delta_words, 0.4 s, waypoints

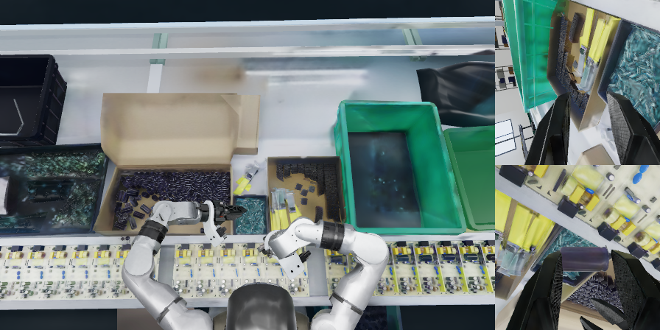R 56 852 130, -12 98 13, -81 -2 -59, 35. L -28 866 217, 85 51 12, -48 86 -17, 27. Camera 1006, -1 92 39, 100 1 0

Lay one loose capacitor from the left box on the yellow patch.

R right 10 down 37 near 28 tipnear 4 cw 24 tipright 2 close 6 L left 25 down 23 away 47 tipnear 11 ccw 22 tipright 2 close 1
